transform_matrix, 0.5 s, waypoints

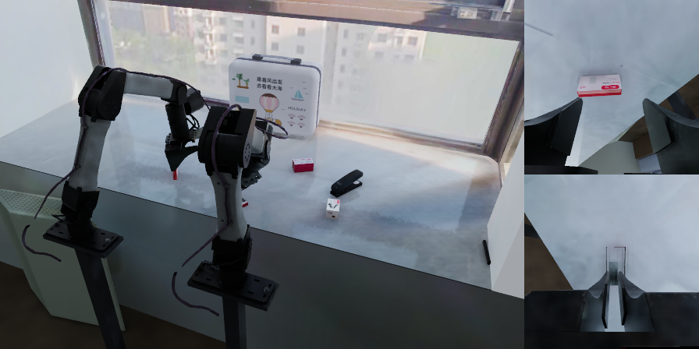R 303 -105 60, 34 61 -71, 87 -50 -1, 12. L 361 144 65, 0 -12 -99, -89 -46 6, 86. Camera -645 -562 794, 78 31 -55, 37 -93 0
right matrix: 0.364 0.865 0.345 0.303 0.611 -0.501 0.613 -0.105 0.703 -0.013 -0.711 0.060; gripper: 0.012
left matrix: 0.462 -0.887 -0.001 0.361 -0.881 -0.458 -0.121 0.144 0.106 0.057 -0.993 0.065; gripper: 0.086

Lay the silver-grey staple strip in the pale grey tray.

right matrix: 0.379 0.856 0.352 0.302 0.610 -0.517 0.601 -0.107 0.696 -0.013 -0.718 0.055; gripper: 0.009
left matrix: 0.490 -0.871 0.028 0.366 -0.868 -0.491 -0.070 0.157 0.075 0.010 -0.997 0.068; gripper: 0.087
